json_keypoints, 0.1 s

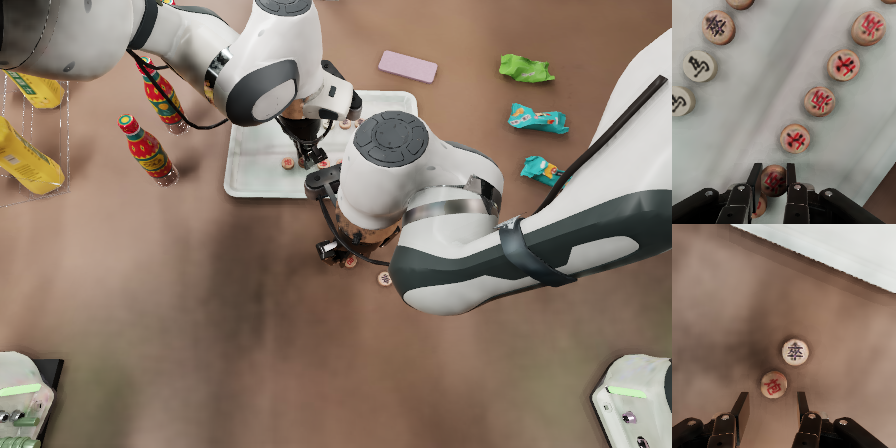R 231 -45 46, 0 4 -100, 38 -92 -4, 43. L 446 47 29, 0 -3 -100, -84 -54 2, 23. Camera 0 0 700, 41 -2 -91, 0 -100 2
{"right": {"points": [231.8, -50.2, 166.0, 219.6, -16.4, 47.3, 243.3, -74.2, 44.9]}, "left": {"points": [446.7, 50.0, 148.5, 428.2, 35.0, 28.9, 464.8, 58.4, 28.2]}}

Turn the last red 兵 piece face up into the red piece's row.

{"right": {"points": [236.2, -42.5, 147.3, 223.7, -14.4, 27.2, 248.1, -71.3, 27.3]}, "left": {"points": [447.1, 48.9, 147.6, 439.1, 43.0, 27.6, 455.8, 53.9, 27.6]}}
